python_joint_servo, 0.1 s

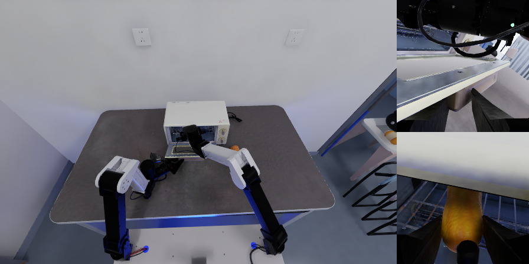R joints 35 135 103 13 19 5, 575 41 112, 89 26 -37, 28 -96 1, 42. L joints -14 120 35 80 42 -26, 384 80 88, 54 -84 -8, -71 -50 49, 24. Camera -83 3 848, 66 -2 -75, -4 -100 0
right.servo_j([0.616, 2.364, 1.804, 0.229, 0.330, 0.095])
right.gripper.move(0.042)
left.servo_j([-0.244, 2.090, 0.617, 1.390, 0.729, -0.445])
left.gripper.move(0.024)

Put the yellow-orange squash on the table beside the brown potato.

right.servo_j([0.615, 2.373, 1.813, 0.227, 0.323, 0.094])
right.gripper.move(0.000)
left.gripper.move(0.018)
